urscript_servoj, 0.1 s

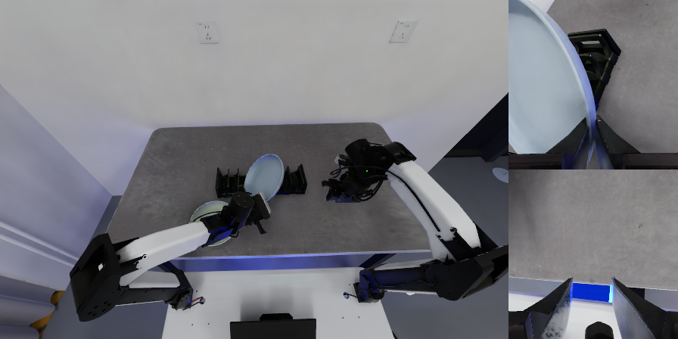R joints 16 77 80 -81 -15 20, 233 -198 217, 11 30 -95, -7 -95 -30, 29. L joints -52 72 38 4 -11 33, 261 26 168, 67 -55 -50, -74 -41 -54, 4. Camera -114 59 799, 64 -1 -77, -3 -100 -2
servoj([0.2741, 1.3363, 1.4036, -1.4184, -0.2580, 0.3536]) # right
rq_move(164) # right
servoj([-0.9017, 1.2494, 0.6571, 0.0761, -0.1999, 0.5802]) # left
rq_move(242) # left

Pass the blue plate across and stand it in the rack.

servoj([0.2726, 1.3386, 1.4010, -1.4232, -0.2619, 0.3383]) # right
rq_move(160) # right
servoj([-0.5670, 1.1729, 0.6796, 0.0418, 0.2371, 0.4087]) # left
rq_move(255) # left
